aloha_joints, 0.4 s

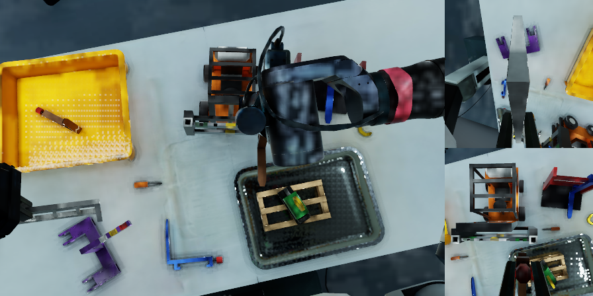R joints -108 -60 71 -120 -79 90 12, 364 -103 318, 30 -7 -95, -23 -97 0, 16. L joints -75 105 -53 -102 118 94 -26, 267 365 325, -28 -18 -94, 96 4 -29, 10. Camera 172 24 992, 20 -4 -98, -19 -98 0
[-1.301, 1.832, -0.925, -1.776, 2.064, 1.638, -0.453, 0.21, -1.887, -1.053, 1.238, -2.097, -1.370, 1.572, 0.208, 0.33]

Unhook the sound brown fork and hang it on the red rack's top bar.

[-1.301, 1.832, -0.925, -1.776, 2.064, 1.638, -0.453, 0.00, -1.950, -1.369, 1.172, -2.203, -1.556, 1.566, 0.035, 0.00]
